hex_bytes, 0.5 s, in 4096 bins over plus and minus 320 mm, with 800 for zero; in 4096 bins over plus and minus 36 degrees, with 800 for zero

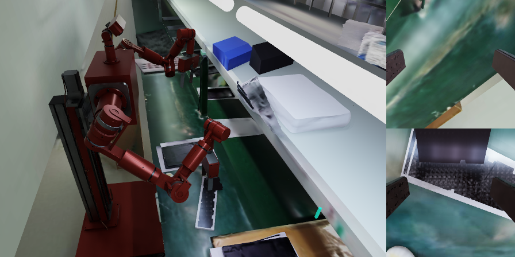R 62 882 872, -1 100 0, 25 0 -97, 86. L -41 713 1544, -12 99 -5, -53 -10 -84, 94. Camera 925, 0 56 83, 100 0 0

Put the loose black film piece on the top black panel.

8668078108097F1859011800800800800800800000
